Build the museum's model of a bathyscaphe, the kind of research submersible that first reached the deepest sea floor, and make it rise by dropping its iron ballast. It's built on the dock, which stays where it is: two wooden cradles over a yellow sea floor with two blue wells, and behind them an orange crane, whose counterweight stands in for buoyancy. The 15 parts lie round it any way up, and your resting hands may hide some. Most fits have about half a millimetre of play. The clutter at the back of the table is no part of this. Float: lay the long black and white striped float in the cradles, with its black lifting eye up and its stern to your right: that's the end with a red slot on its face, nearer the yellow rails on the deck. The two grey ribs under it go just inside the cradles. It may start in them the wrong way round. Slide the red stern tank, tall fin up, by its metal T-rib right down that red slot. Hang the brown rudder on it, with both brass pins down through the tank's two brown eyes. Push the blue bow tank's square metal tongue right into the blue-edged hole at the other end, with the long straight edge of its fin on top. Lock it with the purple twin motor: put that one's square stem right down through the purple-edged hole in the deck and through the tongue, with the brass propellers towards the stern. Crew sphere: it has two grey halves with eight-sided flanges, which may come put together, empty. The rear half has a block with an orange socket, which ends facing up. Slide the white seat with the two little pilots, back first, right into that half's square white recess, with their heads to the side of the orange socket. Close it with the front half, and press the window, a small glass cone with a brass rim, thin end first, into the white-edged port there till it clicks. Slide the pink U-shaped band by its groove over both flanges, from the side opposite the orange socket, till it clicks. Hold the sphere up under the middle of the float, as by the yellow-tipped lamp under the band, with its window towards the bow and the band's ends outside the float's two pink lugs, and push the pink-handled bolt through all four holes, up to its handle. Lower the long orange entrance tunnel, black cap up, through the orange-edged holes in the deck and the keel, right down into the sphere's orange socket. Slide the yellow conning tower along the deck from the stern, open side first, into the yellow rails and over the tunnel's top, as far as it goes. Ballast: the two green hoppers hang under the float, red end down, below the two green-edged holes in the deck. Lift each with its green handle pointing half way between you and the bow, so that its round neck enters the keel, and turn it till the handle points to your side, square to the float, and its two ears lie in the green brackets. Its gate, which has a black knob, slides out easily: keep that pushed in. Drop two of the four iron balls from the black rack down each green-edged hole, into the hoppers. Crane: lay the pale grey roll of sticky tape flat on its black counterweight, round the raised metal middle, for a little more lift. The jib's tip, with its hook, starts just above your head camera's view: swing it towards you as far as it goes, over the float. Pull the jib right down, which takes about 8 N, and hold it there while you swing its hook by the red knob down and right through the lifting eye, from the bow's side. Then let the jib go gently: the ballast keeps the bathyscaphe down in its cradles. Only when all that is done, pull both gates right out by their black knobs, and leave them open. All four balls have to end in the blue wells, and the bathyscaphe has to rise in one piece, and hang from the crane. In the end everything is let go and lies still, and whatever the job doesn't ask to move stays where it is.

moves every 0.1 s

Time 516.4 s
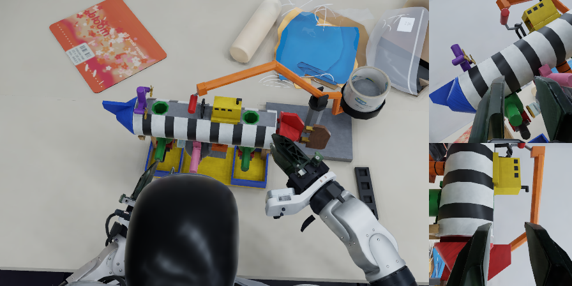C560 R528671347438498579503400499027e576677268 L484682340540462584585550483025e431694271

R491539488 L497515495488496490500
R490540490500499499500e489518488 L498514496488496491500
R491543494e488519491 L498515498488497491500
R490545496 L498516499488497491500
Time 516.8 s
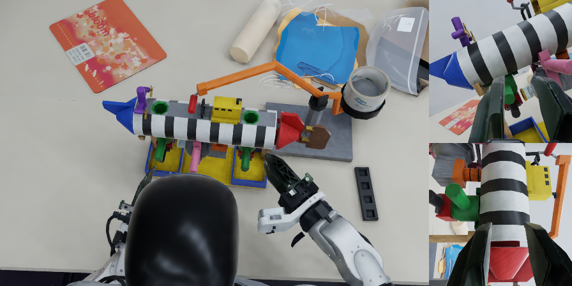C560 R526684345439496579502400497027e572684265 L483686340531470590591538481025e433696268

R490543497497499499500 L498515500488497491500
R490542499497498499500 L498517501487496491500
R490539500498498499500 L498516502487496490500
R490537501498498499500 L499515502488496491500
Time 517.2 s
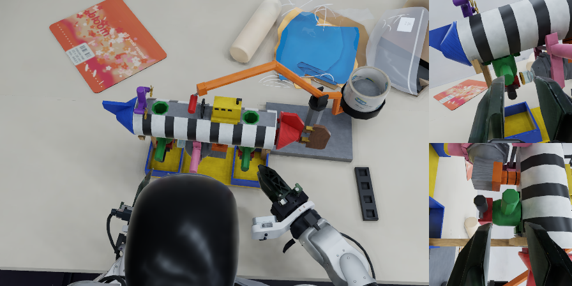C560 R525695346440497580501400497027e569688266 L481690341524478595595527482025e435697266

R492525498497498500500 L498516504488496490500
R493513496498498500500 L498517506487496490500
R494505495 L499516506489497491500
R495503495 L499513506491497494500
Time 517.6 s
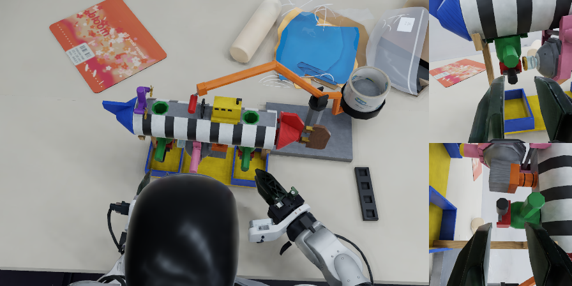C560 R524701347440498580501400499027e567690267 L480695344517490598598512485025e438699267

R495503495 L499510505492498495500
R495503495 L499510505493498496500
R496502496 L500508504494499496500
R497501497 L501507504495499495500
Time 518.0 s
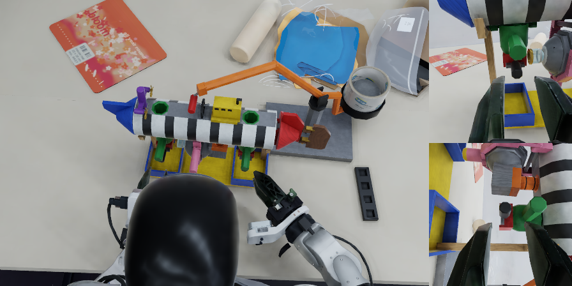C560 R523701346439499579501400499027e567690267 L479698347514497599599506487025e439701268

R498500499 L500509503494498496500
L501507502495499497500
L501505500497500499500
L502502499
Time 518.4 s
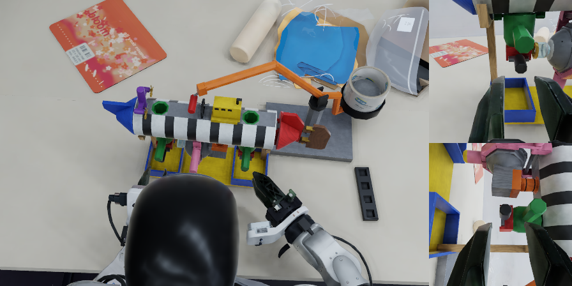C560 R523701345438499579501400499027e567690266 L479700348512501599599503488025e440701268

L503501498
L503501498
L503501498
L503501498
L502501498
